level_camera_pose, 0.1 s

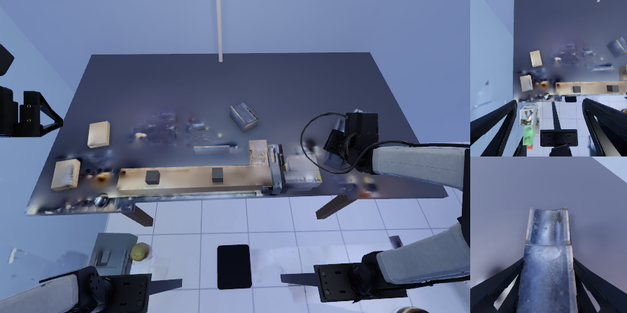R 360 579 378, 29 71 64, 91 0 -41, 62. L -355 302 233, -3 87 48, 100 2 3, 98. Camera 612, 2 87 49, 100 -2 0
R590645344529571564591500459062 L411576308497587548600502503098

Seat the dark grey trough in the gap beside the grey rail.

R588635345527568568592502461022
